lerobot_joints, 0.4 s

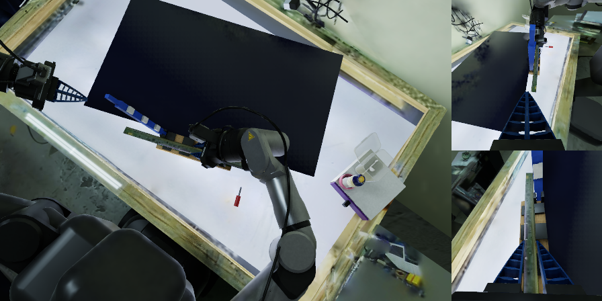R joints -92 -35 79 -66 47 -67 25, 361 94 32, -34 59 -73, 93 34 -16, 24. L joints 78 89 69 -91 -13 -80 5, 271 396 186, 41 -75 -53, -88 -48 1, 0. Camera 249 -66 927, 18 9 -98, 60 -80 4
{"right_j1.pos": -91.6, "right_j2.pos": -34.9, "right_j3.pos": 78.8, "right_j4.pos": -66.3, "right_j5.pos": 46.9, "right_j6.pos": -67.4, "right_j7.pos": 24.7, "right_grip.pos": 23, "left_j1.pos": 77.7, "left_j2.pos": 89.2, "left_j3.pos": 69.1, "left_j4.pos": -90.6, "left_j5.pos": -13.5, "left_j6.pos": -79.8, "left_j7.pos": 5.3, "left_grip.pos": 0}

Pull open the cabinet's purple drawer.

{"right_j1.pos": -91.5, "right_j2.pos": -35.1, "right_j3.pos": 78.8, "right_j4.pos": -66.3, "right_j5.pos": 46.9, "right_j6.pos": -67.5, "right_j7.pos": 24.4, "right_grip.pos": 37, "left_j1.pos": 77.7, "left_j2.pos": 89.2, "left_j3.pos": 69.1, "left_j4.pos": -90.6, "left_j5.pos": -13.5, "left_j6.pos": -79.8, "left_j7.pos": 5.3, "left_grip.pos": 0}
